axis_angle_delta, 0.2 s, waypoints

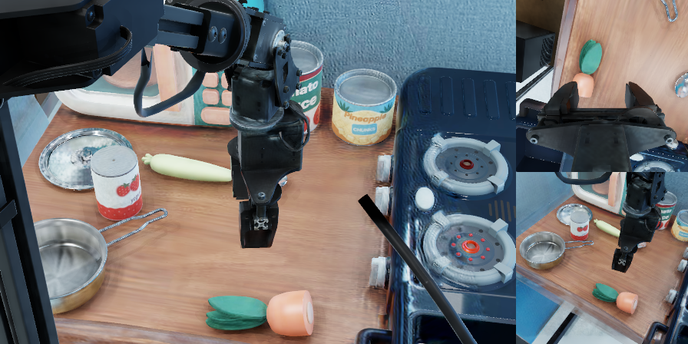R 264 -46 112, -3 0 -100, 94 35 -3, 51. Camera -208 -164 590, 72 17 -67, 23 -97 0

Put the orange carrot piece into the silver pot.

position: -1.0 -1.8 -0.5; rotation: 0.03 -0.27 -0.96 4.4; gripper: 5.2
